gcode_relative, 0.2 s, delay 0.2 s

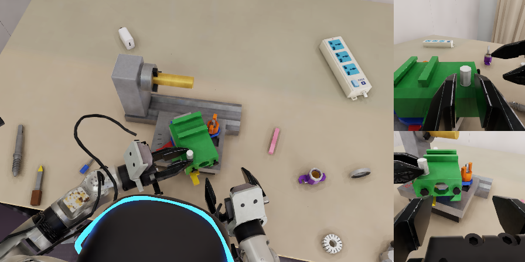R 261 -34 115, 82 54 -21, 55 -84 -1, 70. L 277 53 125, 60 -80 0, -80 -60 -1, 21. Camera 46 -38 710, 44 13 -89, 28 -96 0

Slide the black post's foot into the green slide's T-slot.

T1 G91 G1 X0.0 Y0.0 Z0.0 A0.0 B0.0 C0.0 S70.3
T2 G91 G1 X-10.9 Y13.8 Z18.0 A0.5 B0.1 C0.5 S22.1
